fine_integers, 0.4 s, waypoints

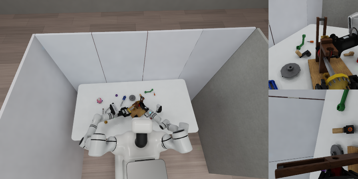R 424 -39 78, 75 60 -26, -22 -15 -96, 20. L 342 69 84, 38 -77 -51, -90 -44 0, 55. Camera -120 43 1356, 48 -3 -88, -4 -100 1
42402,-3850,7831,-16925,8256,-6101,1978,34223,6865,8356,19985,-12361,11377,5515

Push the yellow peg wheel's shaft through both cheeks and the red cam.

42438,-3941,7844,-16920,8268,-6123,768,35917,4339,8380,19965,-12339,11382,1331
